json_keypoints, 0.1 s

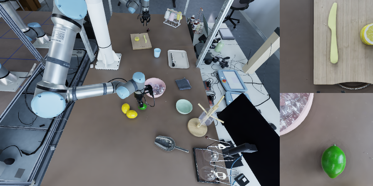R 379 -593 101, 0 -1 -100, 32 -95 0, 76. L 377 557 144, 0 0 -100, -98 -20 0, 37. Camera 421 -1127 1002, -4 57 -82, 100 7 0
{"right": {"points": [379.2, -592.0, 221.0, 363.8, -547.3, 100.8, 394.5, -637.8, 101.2]}, "left": {"points": [377.1, 557.5, 264.3, 349.4, 551.6, 144.3, 404.7, 562.9, 144.3]}}

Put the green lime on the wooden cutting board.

{"right": {"points": [379.3, -591.8, 221.1, 363.8, -547.3, 100.8, 394.4, -637.8, 101.3]}, "left": {"points": [374.7, 580.3, 281.0, 347.1, 574.3, 161.1, 401.9, 585.5, 161.0]}}
